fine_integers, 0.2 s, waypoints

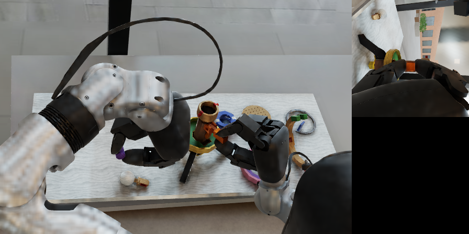R 308 3 165, 43 89 -16, 13 11 98, 11, tips -18 90 121, -16 109 113, -53 60 56. L 232 173 231, 21 66 -73, -9 -73 -68, 11, tips 1 73 125, 0 90 128, 42 40 58. Camera -135 202 780, 61 -16 -78, -8 -99 14
30816,327,16548,5674,21483,18603,1141,-1808,9047,12101,-1633,10942,11345,-5335,5990,5645,23163,17283,23146,-23851,2046,-2108,1096,92,7292,12546,-23,9045,12803,4234,4037,5843

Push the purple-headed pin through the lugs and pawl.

30825,325,16566,5658,21473,18599,0,-1812,9034,12103,-1641,10963,11353,-5334,5990,5639,21950,15857,22446,-22272,3045,-3050,0,93,7293,12545,-15,9075,12815,4234,4038,5841
